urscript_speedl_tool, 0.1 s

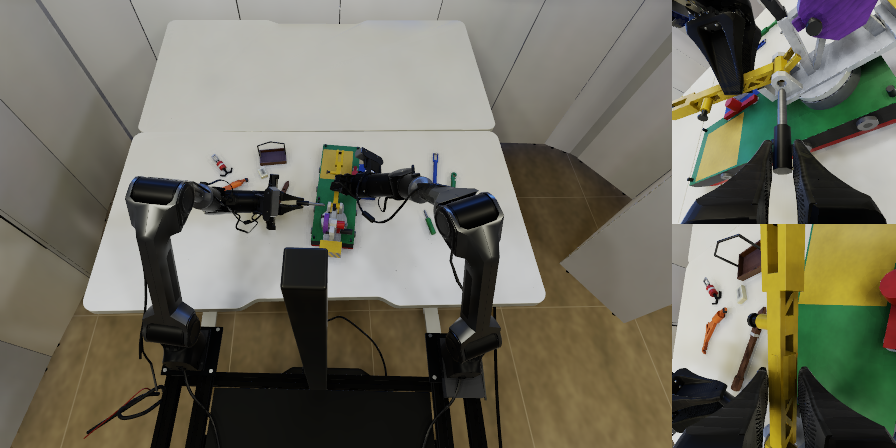R 25 868 614, -67 62 40, 72 69 14, 19. L -84 881 570, 88 40 25, -8 65 -76, 12. Camera 968, 2 87 50, 100 -2 0

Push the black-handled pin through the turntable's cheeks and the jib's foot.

speedl(in_tool([0.000, 0.000, 0.000, 0.02, 0.03, 0.00]), a=5) # right
rq_move(239) # right
speedl(in_tool([0.000, 0.000, 0.000, 0.00, 0.00, 0.00]), a=5) # left
rq_move(255) # left
